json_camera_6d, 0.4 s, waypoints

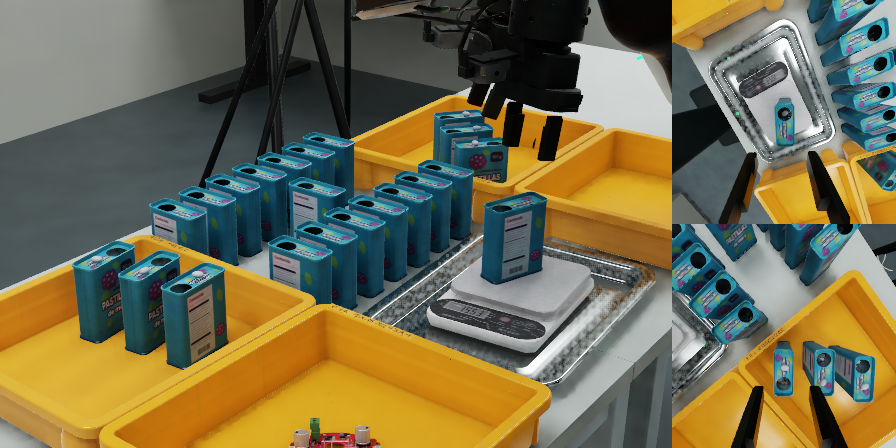R 219 -178 1647, -36 88 30, -23 -40 89, 49. L 231 -97 1341, -29 93 22, -52 -34 78, 49. Camera 668, 0 -91 -41
{"right": {"position": [0.219, -0.178, 1.647], "rotation": [-0.904, -0.251, -0.346, -0.230, -0.399, 0.888], "gripper": 0.049}, "left": {"position": [0.231, -0.097, 1.341], "rotation": [-0.802, -0.111, -0.587, -0.523, -0.345, 0.779], "gripper": 0.049}}

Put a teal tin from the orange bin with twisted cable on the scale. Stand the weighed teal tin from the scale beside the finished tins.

{"right": {"position": [0.225, -0.122, 1.670], "rotation": [-0.904, -0.251, -0.347, -0.230, -0.399, 0.888], "gripper": 0.050}, "left": {"position": [0.224, -0.027, 1.367], "rotation": [-0.787, -0.145, -0.600, -0.528, -0.346, 0.776], "gripper": 0.050}}
